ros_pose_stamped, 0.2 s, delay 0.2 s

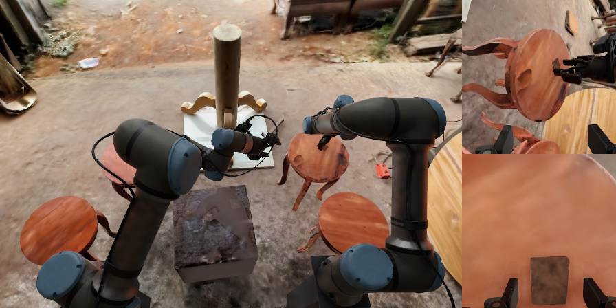R 676 -545 465, 0 0 -100, 73 -69 0, 64. L 519 -237 659, 30 -73 -62, 24 -57 79, 73. Camera -161 -12 1646, 55 -4 -83, -3 -100 3
right_pose: {position: {x: 0.6764, y: -0.5451, z: 0.4650}, orientation: {x: -0.918, y: -0.396, z: -0.001, w: 0.002}}
right_gripper: {position: 0.0642}
left_pose: {position: {x: 0.5195, y: -0.2371, z: 0.6590}, orientation: {x: 0.882, y: 0.175, z: 0.084, w: 0.429}}
left_gripper: {position: 0.0726}

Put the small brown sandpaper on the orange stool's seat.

right_pose: {position: {x: 0.6756, y: -0.5453, z: 0.4602}, orientation: {x: -0.918, y: -0.396, z: 0.000, w: 0.003}}
left_pose: {position: {x: 0.5195, y: -0.2371, z: 0.6590}, orientation: {x: 0.883, y: 0.175, z: 0.083, w: 0.428}}
left_gripper: {position: 0.0723}
